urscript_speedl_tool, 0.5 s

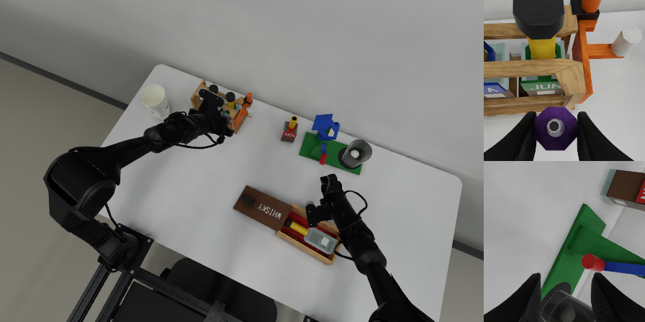R 247 770 204, -5 67 74, -23 -73 64, 35. L -62 743 406, 38 77 52, 84 -5 -53, 26. Camera 869, 0 94 34, 100 0 0

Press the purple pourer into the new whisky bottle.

speedl(in_tool([-0.025, 0.016, 0.016, -0.25, 0.09, -0.22]), a=5) # right
rq_move(164) # right
speedl(in_tool([0.061, 0.104, 0.018, -0.17, 0.00, 0.26]), a=5) # left
rq_move(255) # left
